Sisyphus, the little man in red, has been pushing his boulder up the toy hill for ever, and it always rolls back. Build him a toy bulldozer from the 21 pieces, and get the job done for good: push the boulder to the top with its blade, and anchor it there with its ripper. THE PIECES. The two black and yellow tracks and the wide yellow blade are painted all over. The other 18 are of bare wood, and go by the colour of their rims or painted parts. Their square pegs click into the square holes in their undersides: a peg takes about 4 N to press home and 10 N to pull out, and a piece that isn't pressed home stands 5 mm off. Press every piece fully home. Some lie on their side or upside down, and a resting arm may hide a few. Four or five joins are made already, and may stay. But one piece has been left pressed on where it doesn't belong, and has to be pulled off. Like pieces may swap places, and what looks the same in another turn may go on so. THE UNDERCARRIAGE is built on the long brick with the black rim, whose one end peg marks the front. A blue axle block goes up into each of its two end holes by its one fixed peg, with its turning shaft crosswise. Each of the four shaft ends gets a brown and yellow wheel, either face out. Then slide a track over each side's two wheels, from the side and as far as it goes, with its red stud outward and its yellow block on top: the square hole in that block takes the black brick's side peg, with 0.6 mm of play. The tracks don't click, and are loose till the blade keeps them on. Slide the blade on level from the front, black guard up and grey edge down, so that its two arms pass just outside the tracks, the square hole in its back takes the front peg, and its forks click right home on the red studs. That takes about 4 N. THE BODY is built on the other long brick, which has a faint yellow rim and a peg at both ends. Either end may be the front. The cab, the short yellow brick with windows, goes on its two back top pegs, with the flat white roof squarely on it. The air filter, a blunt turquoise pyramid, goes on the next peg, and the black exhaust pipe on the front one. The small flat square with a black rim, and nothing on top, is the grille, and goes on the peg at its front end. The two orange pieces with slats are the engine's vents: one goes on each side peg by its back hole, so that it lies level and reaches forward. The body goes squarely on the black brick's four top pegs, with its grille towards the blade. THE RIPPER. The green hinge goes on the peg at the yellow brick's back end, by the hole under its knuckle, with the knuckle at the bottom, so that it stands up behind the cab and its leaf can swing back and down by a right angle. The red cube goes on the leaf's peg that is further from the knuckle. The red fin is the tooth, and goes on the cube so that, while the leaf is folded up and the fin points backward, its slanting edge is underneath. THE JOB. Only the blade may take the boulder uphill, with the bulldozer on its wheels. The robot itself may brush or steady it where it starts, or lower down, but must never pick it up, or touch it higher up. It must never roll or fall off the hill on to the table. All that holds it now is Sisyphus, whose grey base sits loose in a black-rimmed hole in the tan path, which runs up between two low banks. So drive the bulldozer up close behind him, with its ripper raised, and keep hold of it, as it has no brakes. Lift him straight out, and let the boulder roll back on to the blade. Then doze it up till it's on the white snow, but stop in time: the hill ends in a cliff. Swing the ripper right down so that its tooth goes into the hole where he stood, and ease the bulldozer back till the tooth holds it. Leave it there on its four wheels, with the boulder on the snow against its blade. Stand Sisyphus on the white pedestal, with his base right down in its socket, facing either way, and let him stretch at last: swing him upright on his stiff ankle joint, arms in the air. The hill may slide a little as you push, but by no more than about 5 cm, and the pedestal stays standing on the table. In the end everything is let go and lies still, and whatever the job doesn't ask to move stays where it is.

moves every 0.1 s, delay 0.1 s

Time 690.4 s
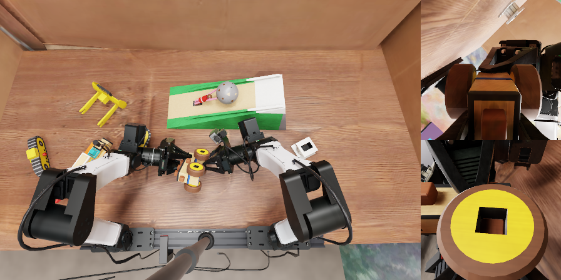C571 R491691297408537484518573567031 L483687299598518494517431571031

R498495503 L499497501
R498496503 L499497501
R498496502 L499497501
R498496502 L499497501
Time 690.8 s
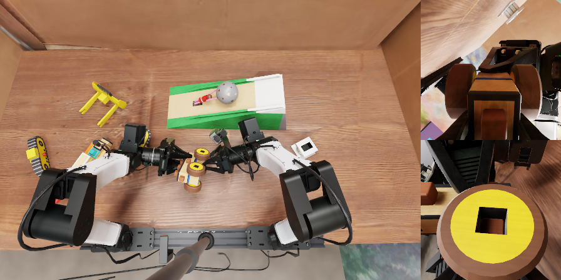C571 R491691297408537484518573566031 L483687299598518494517431571031

R498496502 L499497501
R498496502 L499497500
R498496502 L498497501
R498496502501500500514 L498497501
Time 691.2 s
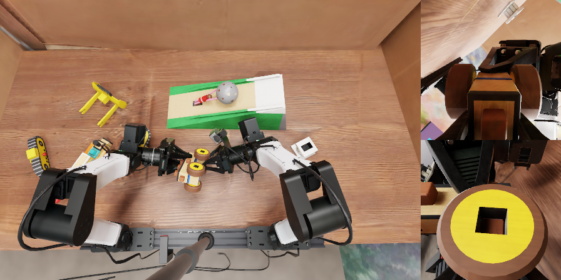C571 R491691297408537484518573566031 L483687300598518494517431571031

R498496502501500500514 L499497501
R498496502501500500512 L499497501
R499497502 L497497502
R499497502 L496498502
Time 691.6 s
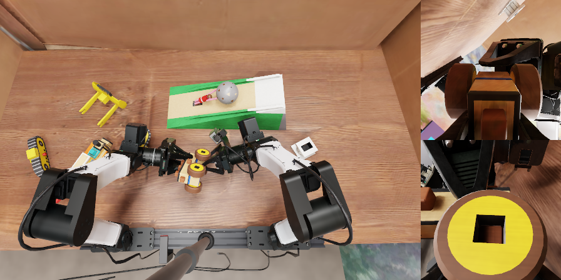C571 R490690297408537484518573566043 L483687299598518493517431570031

R499498501 L496498502
L496498502
L496498502
L496498502
L496498502
L497498501
L497499502
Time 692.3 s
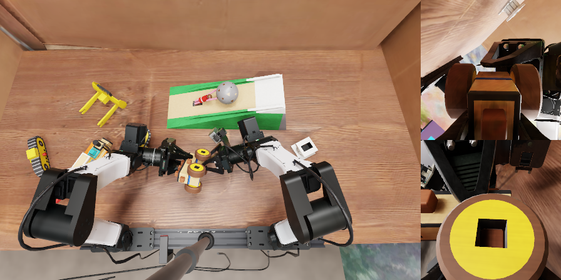C571 R490690297408537484518573566043 L483687299598517493517431570031

L497499502
L497499502
L497499502
L498499502
L498499501
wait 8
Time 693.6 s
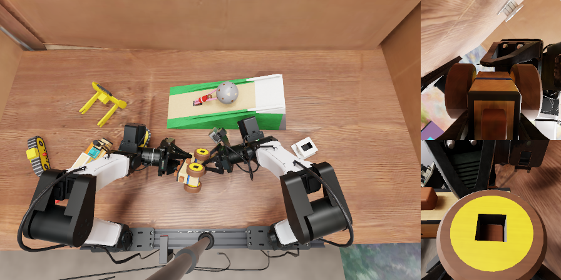C571 R490690298408537484518572567043 L483687299598517494517431570031

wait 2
R501496504502500500500
R503493508503500501500
R507492509503500501500
R510492508503500501500
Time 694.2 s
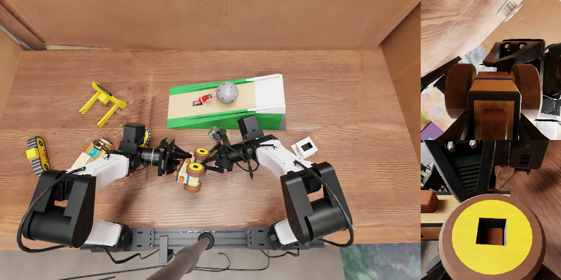C571 R490689298409538484518572567043 L483686299598517494516430570031

R515491509504500502500
R518491508504500502500
R520491506504500503500
R520490505504500503500
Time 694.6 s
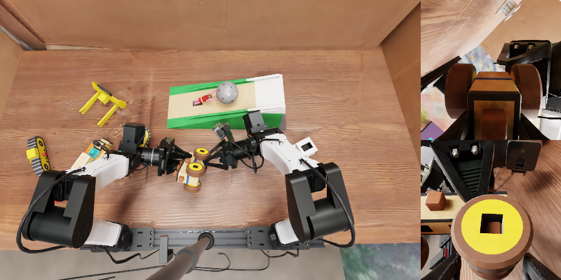C571 R494686300409539485519572567043 L483686299598517494516430570031

R522482502505502503500 L502497501502501500490
R523474501506504503500 L504491503504502499490
R523467494506506503500 L507491505507502502490
R522463490506508503500 L509490510511501504490
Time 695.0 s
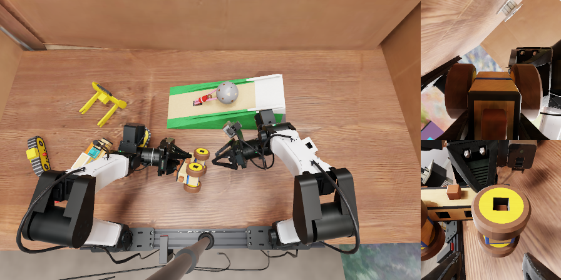C571 R501680299409539488522572566043 L483686299598517494516431570031

R518469487504508503500 L513490513515502507490
R515479485500507503500 L514491516517502509490
R511491484496505503500 L514494517519502512490
R509498486495505502500 L514496517521502513490
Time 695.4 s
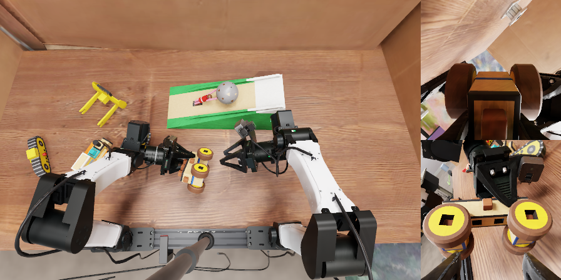C571 R507668297408539497526566570043 L486686300597525493523428566031

R506505490494503502500 L514496517523503515490
R504509493492502502500 L514496517523504516490
R503511495491502502500 L513495517524505516490
R503510495492502502500 L512494517525505516490
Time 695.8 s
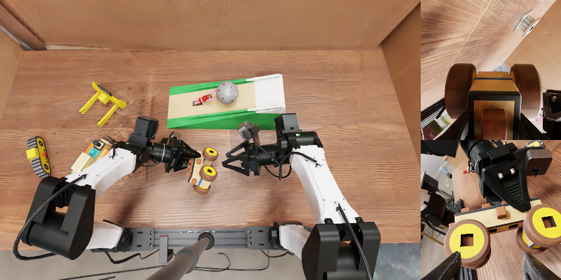C571 R508667295408539499527566570043 L489688301591540493537425555031

R503509495493502502500 L510493516525506516490
R503509495493502502500 L509492515525506516490
R503509495493502502500 L508491515525507516490
R503509495492502502500 L507489514524508516490
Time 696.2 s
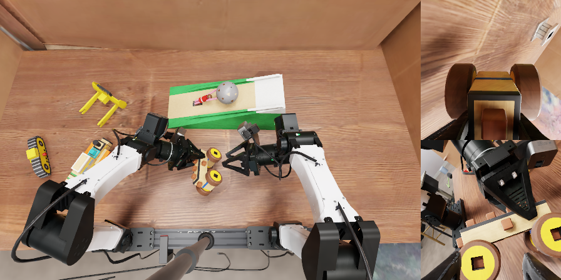C571 R508667295408539499527567569043 L492689301583556494553426541031

R503509495492502502500 L506489514524509516490
R502507496494501502500 L505489515525509515490
R501506496495501502500 L504491514524510515490
R501506497496501502500 L502494514523510516490
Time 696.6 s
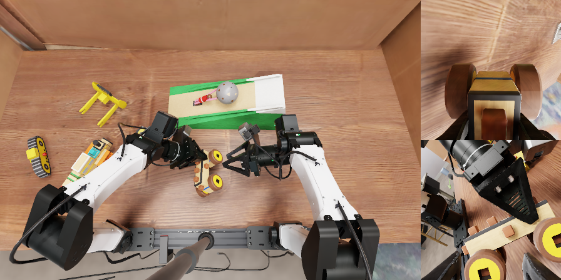C571 R508668295408539499528569567043 L493690301572570496568431524031

R501505497496501502500 L502495514522511516490
R502505497496501502500 L501496514522511516490
R502505497496501502500 L500496514521512517490
R501505497496501501500 L499497514520512517490
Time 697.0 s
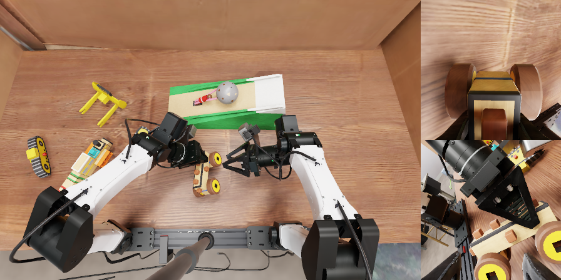C571 R508668294408538499527569567043 L492692301559580500580441507031

R501505497496501501500 L499496515520513517490
R501505497496501501500 L499496515520513517490
R501505497495501501500 L498495514519513517490
R501505497495501501500 L498494514519513517490
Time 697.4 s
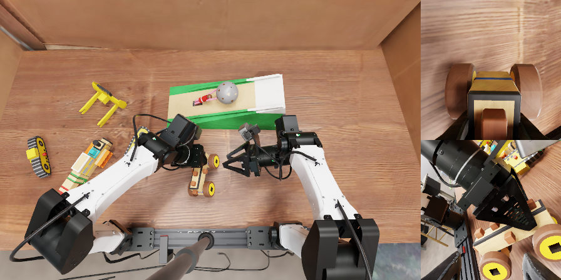C571 R508668294408538499527569567043 L491692300547588504588454489031

R501505497496501501500 L497493515518513518490
R501505497496501501500 L497492516518514518490
R501505496495501501500 L496491516518514518490
R501505497495501501500 L496491516518514518490
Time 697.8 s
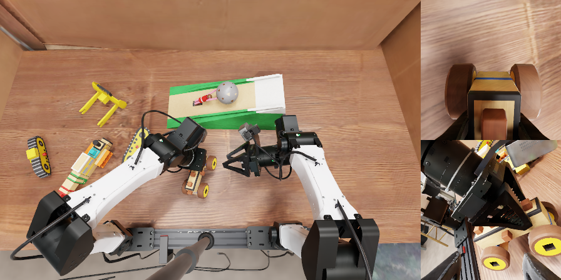C571 R508668294408538499527569567043 L490691300534594510591470472031

R501505497496501501500 L495493516518514518490
R501505497496501501500 L496495517518514518490
R501505496495501501500 L496505516515511515490
R501505496495501501500 L498511515511507511490
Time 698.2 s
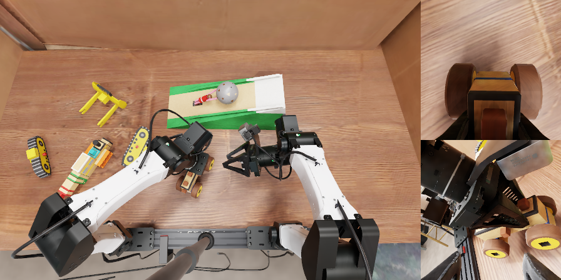C571 R508668294408538499527569567043 L488691300522596517590487457031

R501505497496501501500 L498515513508504508490
R501505497496501501500 L496516508505503508490
R501505497495501501500 L493518504503503508490
R501505496495501501500 L494515504503502507490
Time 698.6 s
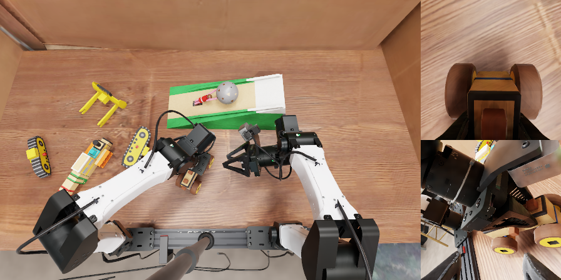C571 R508668294408538499527569567043 L489694302520596521588492454031

R501505497496501501500 L494514503503502507490
R501505497496501501500 L494514503503502507490
R501505497495501501500 L494514503503502507490
R501505497495501501500 L494514503502502507490
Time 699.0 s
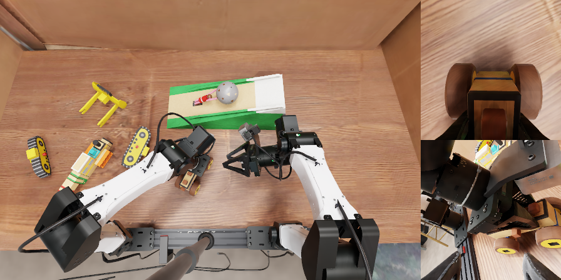C571 R508668294408538499527569567043 L488696302519596520588492454031

R501505497496501501500 L495512503503502507490
R501505497496501501500 L496509504503502506490
R501505496495501501500 L496507505503502506490
R501505496495501501500 L497506505503502506490
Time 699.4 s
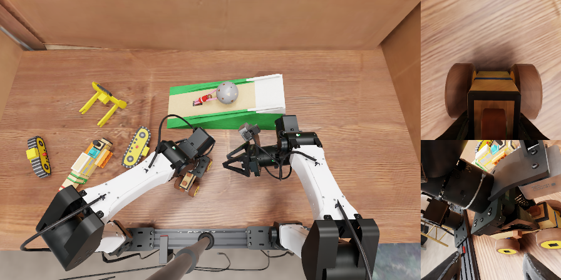C571 R508668294408538499527569567043 L487698301518596520588493454031

R501505497496501501500 L497506505503502506490
R501505497496501501500 L497505505504502506490
R501505497495501501500 L497505505504502505490
R501505497495501501500 L497505505504502505490
R501505497496501501500 L496504505504502505490
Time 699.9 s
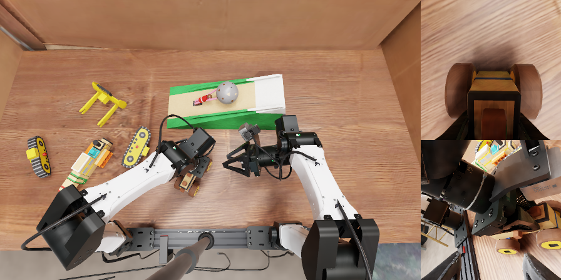C571 R508668294408538499527569567043 L487699301517597519588493454031

R501505497496501501500 L496504505503502506490
R501505497495501501500 L497504506504502505490
R501505497495501501500 L497503506504502505490
R501505497496501501500 L497504506504502505490
R501505497496501501500 L497504506504501505490
R501505496495501501500 L497504506503501505490
R501505496495501501500 L497504506503501505522
R501505497496501501500 L497503506504501505522
R501505497496501501500 L498496507505501504518
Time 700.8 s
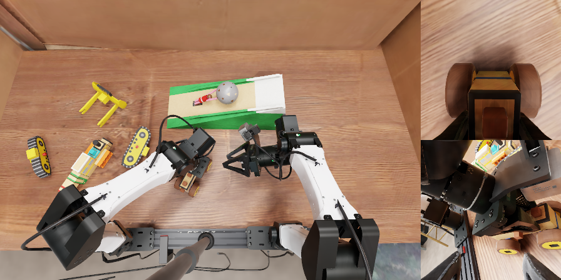C571 R508668294408538499527569567043 L487699301517597519588493453042

R501505496495501501500 L500489508506501502500
R501505497495501501500 L500482507506501501500
R501505497496501501500 L500476506506501501500
R501505497496501501500 L500470505506501500500
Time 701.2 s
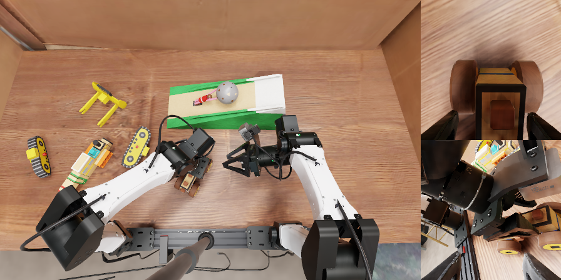C571 R508668294408538499527569567043 L486698300517597519588494453051

R501505496495501501500 L502466506506501498500
R501505497495501501500 L500464505505499497500
R501505497496501501500 L497462505505497497500
R501505497496501501500 L487463511504491497500
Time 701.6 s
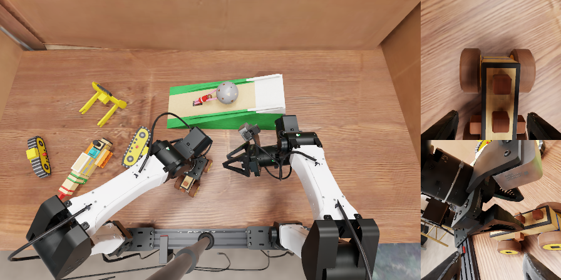C571 R508668294408538499527569567043 L485691298517597519588493453051

R501505496495501501500 L477465518503486497500
R501505497495501501500 L466471525502479498500
R501505497496501501500 L461475526502476499500
R501505497496501501500 L458478525502474499521
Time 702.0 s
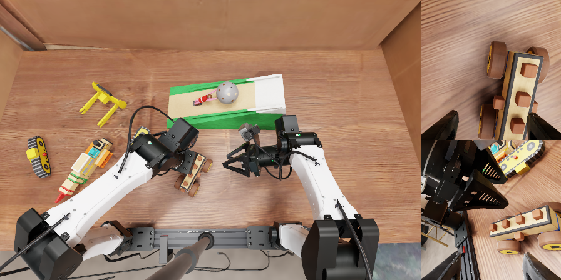C571 R508668294408538499528569567043 L476684301516597519594491468051

R501505496495501501500 L456478523502473500521
R501505497495501501500 L454478520502472500510
R501505497496501501500 L453478518502472500500
R501505497496501501500 L452478514502471500500
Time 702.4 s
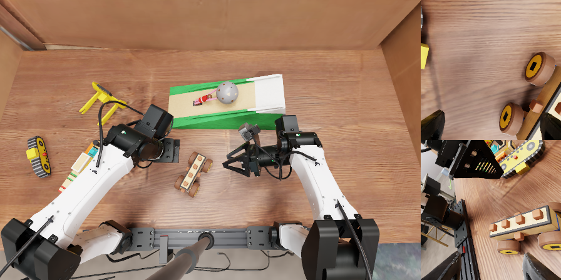C571 R508668294408538499528569567043 L460680305510598519599490498072

R501505496495501501500 L452478511502471500500
R501505497495501501500 L452478507502471500500
R501505497496501501500 L451478505502471500500
R501505497496501501500 L452478502501471501500
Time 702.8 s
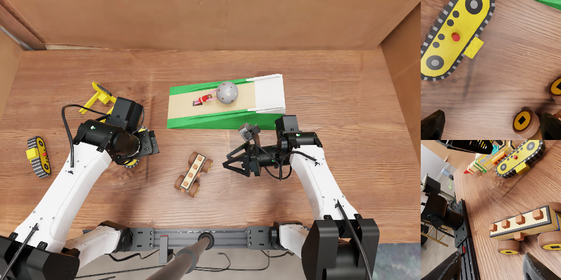C571 R508668294408538499528569567043 L444676306506598518595489530072

R501505497495501501500 L452479499501471501500
R501505497495501501500 L453480500501471501500
R501505497496501501500 L453480501501471501500
R501505497496501501500 L453482514500471502500
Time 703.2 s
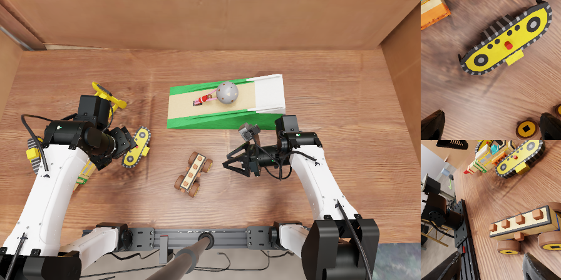C571 R508668294408538499527569567043 L429673304502599515580489560072

R501505497495501501500 L451484524499471502500
R501505497495501501500 L447491531497471501500
R501505497496501501500 L443496531495471501500
R501505497496501501500 L440497527496472501500
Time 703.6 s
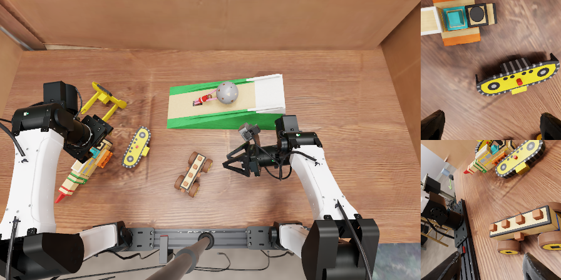C571 R508668294408538499527569567043 L414668310499599514556489582072

R501505497495501501500 L438497525497472501500
R501505497495501501500 L435500519497472501500
R501505497496501501500 L434502515497473501500
R501505497496501501500 L433506509496473501500
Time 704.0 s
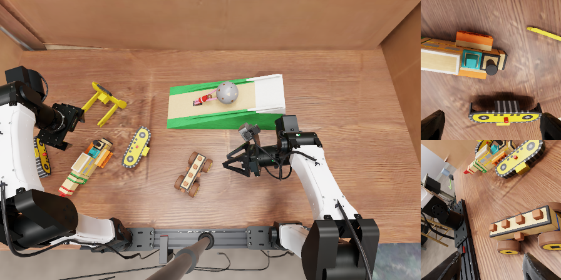C571 R508668294408538499528569567043 L395668317499599510527490596072

R501505497495501501500 L432508505496474501500
R501505497495501501500 L432511500496474501500
R501505497496501501500 L432513495496474501500
R501505497496501501500 L434515490495475500500
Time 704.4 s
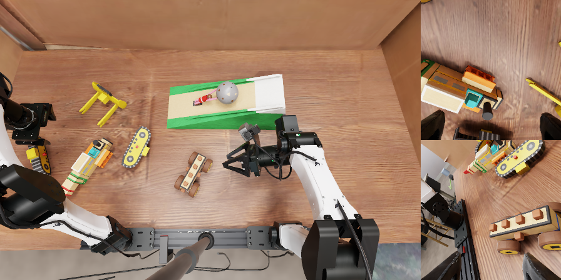C571 R508668294408538499528569567043 L374670319498600507498493600072

R501505497495501501500 L435516486495475500500
R501505497495501501500 L440518484496477500500
R501505497496501501500 L446519483496479501500
R501505497496501501500 L461522486496485501500
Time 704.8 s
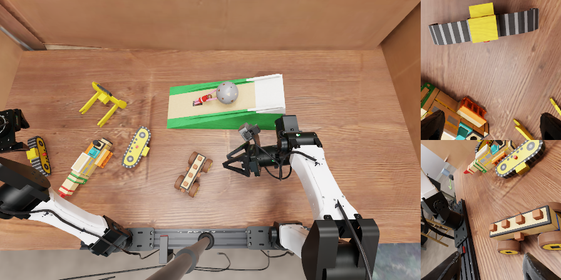C571 R508668294408538499528569567043 L354675314499600505470495595072

R501505497495501501500 L472526489496490500500
R501505497495501501500 L483526492495495500500
R501505497496501501500 L489526494495497500500
R501505497496501501500 L495523493494498499500
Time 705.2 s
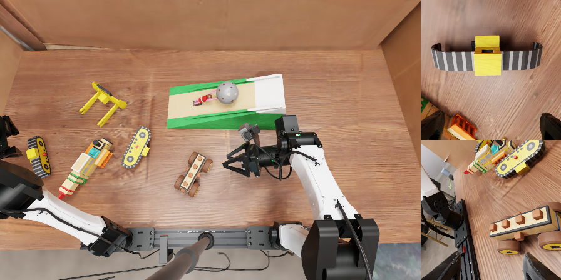C571 R508668294408538499528569567043 L347679312499600505460495592072

R501505497495501501500 L496520493494499499500
R501505496495501501500 L495516494494500500500
R501505497496501501500 L495514494495500500500
R501505497496501501500 L495514494495500500500
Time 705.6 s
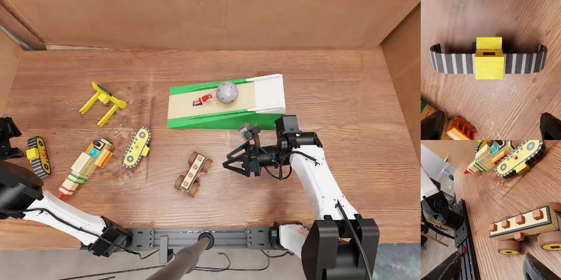C571 R508668294408538499528569567043 L347681312500600504459496591072

R501505497495501501500 L495514494495500500500
R501505497495501501500 L495513494495500500500
R501505497496501501500 L495512494495500500500
R501505497496501501500 L495512494495500500500
R501505497495501501500 L495512494495500500500
R501505497495501501500 L494512494495500500500
R501505497496501501500 L495512494495500500500
R501505497496501501500 L495511495495500500500
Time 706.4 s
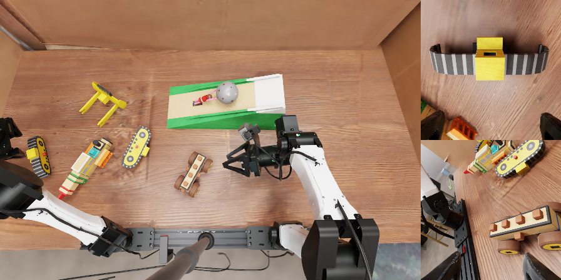C571 R508668294408538499528569567043 L347682312500600504459497591072

R501505497495501501500 L495510495495500501500
R501505497495501501500 L495510495496500501500
R501505497496501501500 L495509495496500501500
R501505497496501501500 L495509495495500501500
R501505497495501501500 L495508495495500501500
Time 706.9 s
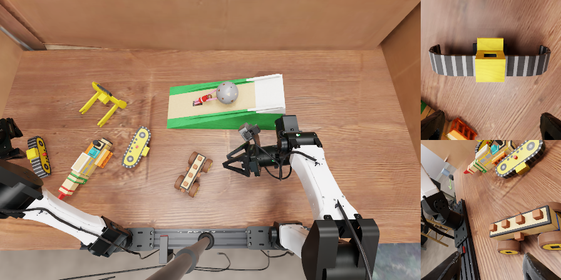C571 R508668294408538499528569567043 L347683311500600504459497591072

R501505497495501501500 L495508495496500501500
R501505497496501501500 L495508495496500501500
R501505497496501501500 L495508495496500501500
R501505497495501501500 L495508495496500501500
R501505497495501501500 L495508495496500501500
R501505497496501501500 L495508495495500501500
R501505497496501501500 L495508495496500501500
R501505497495501501500 L495507495496500501500
R501505497495501501500 L496506495496500501500
R501505497496501501500 L496506495496500501500
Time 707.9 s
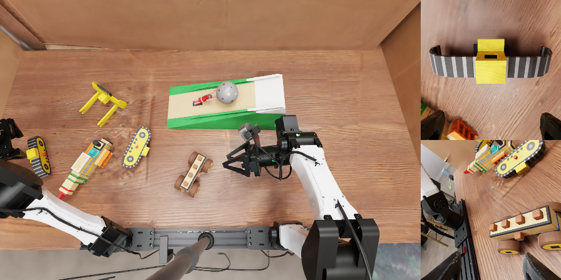C571 R508668294408538499528569567043 L347684311501600503459498591072

R501505497496501501500 L496506496496500501500
R501505496495501501500 L496506496496500501500
R501505497495501501500 L496506496496500501500
R501505497496501501500 L496505496497500501500
R501505497496501501500 L496505496497500501500
R501505497495501501500 L496504496497500501500
R501505497495501501500 L497503496
R501505497496501501500 L497503497
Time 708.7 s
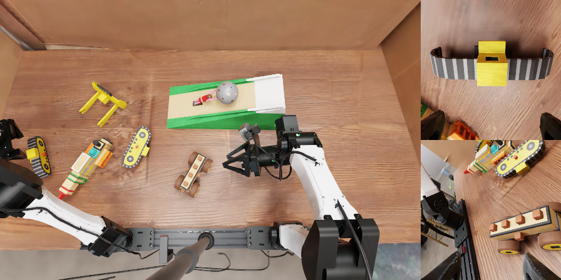C571 R508668294408538499528569567043 L346684311500600502459498591072

R501505497496501501500 L497503497
R501505497495501501500 L497503497
R501505497495501501500 L497503497
R501505497496501501500 L497503497
R501505497496501501500 L497503497
R501505497495501501500 L497503497
R501505497496501501500 L497502498
R501505497496501501500 L497501498
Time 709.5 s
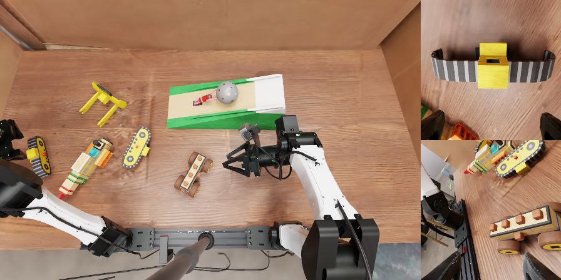C571 R508668294408538499528569567043 L346685311500600501459499591072

R501505497495501501500 L497501499
R501505497495501501500 L497501499
R501505497496501501500 L497501499
R501505497496501501500 L498500499
R501505497495501501500 L498500499
R501505497495501501500 L497501499
R501505497496501501500 L497501499500500502500
R501505497496501501500 L497503499
R501505497495501501500 L498506498501500502500
R501505496495501501500 L499511498
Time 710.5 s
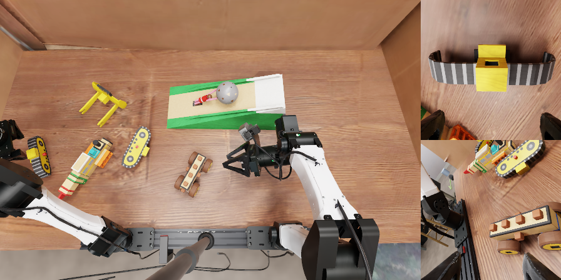C571 R508668294408538499528569567043 L346686311500600501459499591072

R501505497496501501500 L499515497
R501505497496501501500 L500513497
R501505496495501501500 L500510497
R501505497495501501500 L500504497
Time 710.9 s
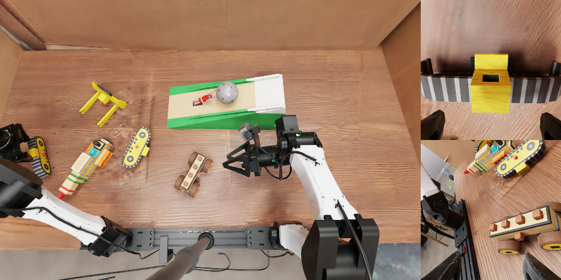C571 R508668294408538499528569567043 L346694311500600501458499591072

R501505497496501501500 L499501498500500502500
R501505497496501501500 L498500499
R501505496495501501500 L498502499
R501505497495501501500 L499504498499501501500
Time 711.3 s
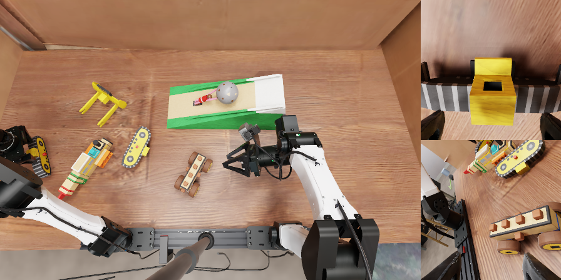C571 R508668294408538499528569567043 L346697311500600501458499591072

R501505497496501501500 L500505498
R501505497496501501500 L499503498
R501505496495501501500 L500504498
R501505497495501501500 L500505498
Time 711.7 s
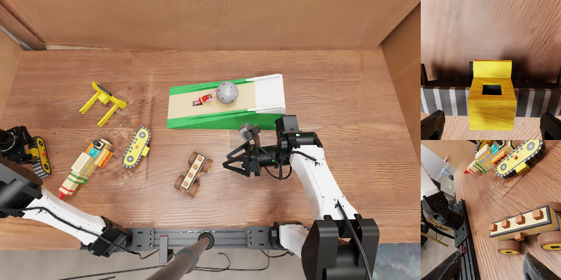C571 R508668294408538499528569567043 L346698311500600501458499591072

R501505497496501501500 L500505498
R501505497496501501500 L500503498
R501505497495501501500 L500502498
R501505497496501501500 L500502498
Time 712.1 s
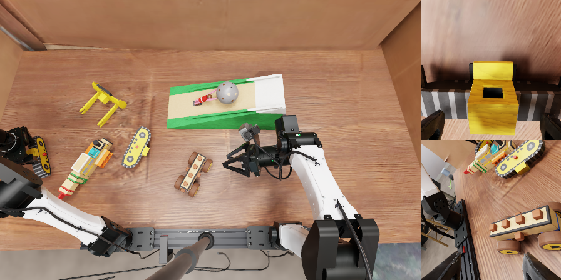C571 R508668294408538499528569567043 L346699311500600501458499591072

R501505497496501501500 L499501498
R501505496495501501500
R501505497496501501500
R501505497496501501500
R501505496495501501500
R501505497495501501500
R501505497496501501500
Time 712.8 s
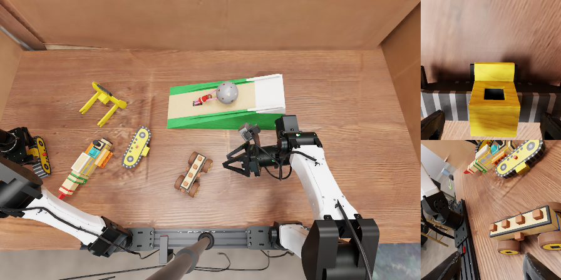C571 R508668294408538499528569567043 L346699310500600501458499591072

R501505497496501501500
R501505497495501501500
R501505497495501501500 L500500499499500500460
R501505497496501501500 L501500499499500499460
R501505497496501501500 L501500499499500499460
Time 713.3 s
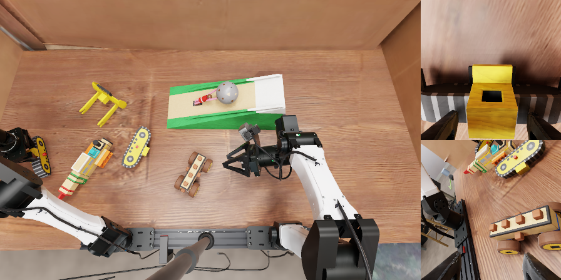C571 R508668294408538499528569567043 L345699310499600501459499591042

R501505497495501501500 L501500501500500499468
R501505497495501501500 L501500501500500499469
R501505497496501501500 L501500501500500499470
R501505497496501501500 L501500501500500499470
